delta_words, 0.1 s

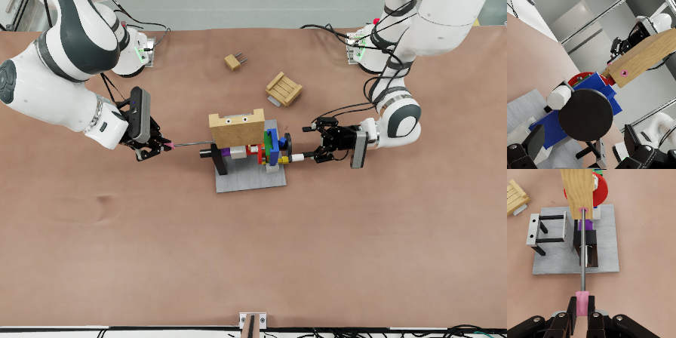R -255 665 316, 46 89 9, 10 5 -99, 16. L 135 762 365, -99 0 -11, -6 -83 56, 89. Camera 932, -2 94 34, 100 2 0

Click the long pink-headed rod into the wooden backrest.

R right 4 tipaway 0 close 16 L right 0
